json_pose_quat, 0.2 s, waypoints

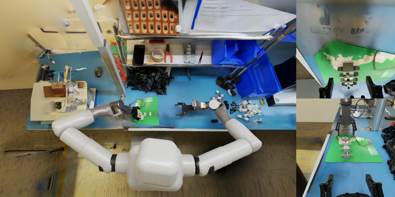R 354 -170 99, -8 94 -35, 100 8 0, 69. L 330 113 49, 5 -50 -87, 100 9 0, 69. Camera 72 30 1203, 32 1 -95, 3 -100 -1
{"right": {"position": [0.354, -0.170, 0.099], "rotation": [0.420, -0.555, -0.604, -0.388], "gripper": 0.069}, "left": {"position": [0.330, 0.113, 0.049], "rotation": [0.192, 0.654, 0.711, -0.173], "gripper": 0.069}}

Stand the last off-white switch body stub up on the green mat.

{"right": {"rotation": [0.419, -0.555, -0.604, -0.389], "gripper": 0.070}, "left": {"gripper": 0.070}}
